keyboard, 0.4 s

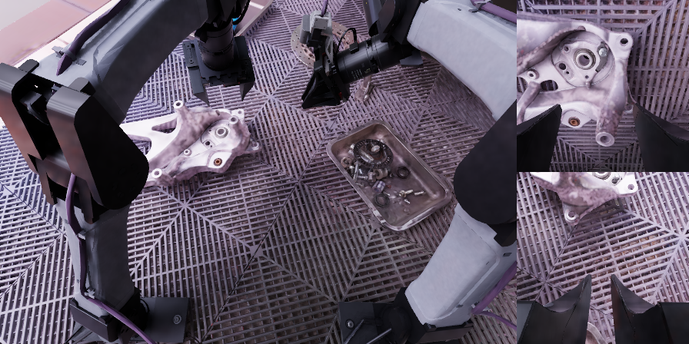R 95 402 367, -81 58 7, 10 1 100, 18. L -78 409 384, -9 94 32, 97 2 24, 70. Camera 565, -1 90 44, 100 1 0

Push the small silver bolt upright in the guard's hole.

L> d1 f1
